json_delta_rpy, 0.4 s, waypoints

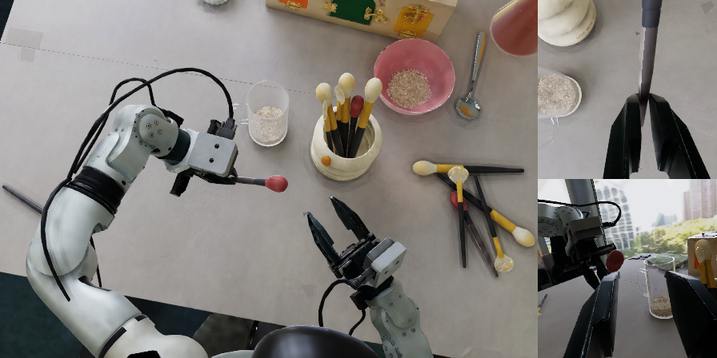R 253 18 165, 62 75 23, 79 -58 -20, 34. L 283 163 105, -2 -66 -75, -100 7 -4, 7. Camera 91 54 908, 24 6 -97, 25 -97 0

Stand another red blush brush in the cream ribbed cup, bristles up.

{"right": {"position": {"x": -4.3, "y": 3.2, "z": -3.3}, "rotation": {"roll": 0.9, "pitch": 1.0, "yaw": 0.8}}, "left": {"position": {"x": 0.6, "y": -44.2, "z": 13.7}, "rotation": {"roll": -7.0, "pitch": -1.2, "yaw": -2.3}, "grip": 0.00}}
